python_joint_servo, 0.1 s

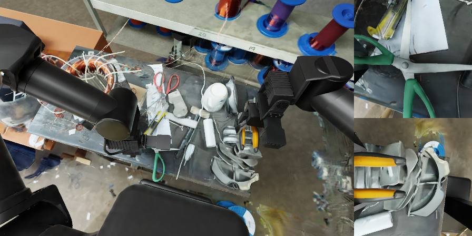R joints -96 -40 109 -82 -8 -57 83, 391 -183 140, -25 -3 -97, -13 99 0, 68. L joints 63 142 41 -137 110 53 30, 252 194 47, 8 7 -99, -97 -24 -10, 12. Camera 165 11 751, 32 9 -94, 27 -96 0
right.servo_j([-1.671, -0.697, 1.905, -1.438, -0.139, -0.999, 1.456])
right.gripper.move(0.068)
left.servo_j([1.093, 2.480, 0.722, -2.390, 1.926, 0.926, 0.523])
left.gripper.move(0.012)

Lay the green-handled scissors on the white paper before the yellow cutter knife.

right.gripper.move(0.027)
left.servo_j([1.132, 2.490, 0.710, -2.371, 1.903, 0.910, 0.531])
left.gripper.move(0.000)
